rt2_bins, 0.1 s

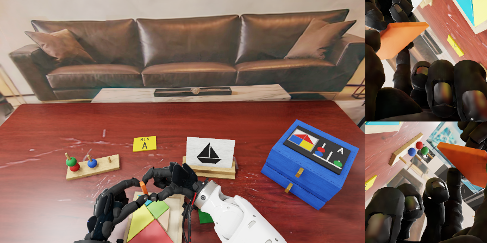R 430 91 112, -51 86 -6, -86 -51 5, 32, tips -56 -134 167, -28 -171 163, -30 -151 102, -14 -149 95, -3 -130 70. L 427 101 125, 51 -86 5, 86 50 -11, 27, tips -24 134 202, -10 164 190, -1 133 118, 2 131 100, 14 126 83. Camera 165 -9 616, 73 1 -68, 1 -100 0

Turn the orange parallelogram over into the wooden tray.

0 128 128 128 129 128 127 225 128 128 128 128 128 128 128 128 128 128 128 128 128 128 128 128 128 128 128 128 128 223 128 128 128 128 128 128 128 128 128 128 128 128 128 128 128
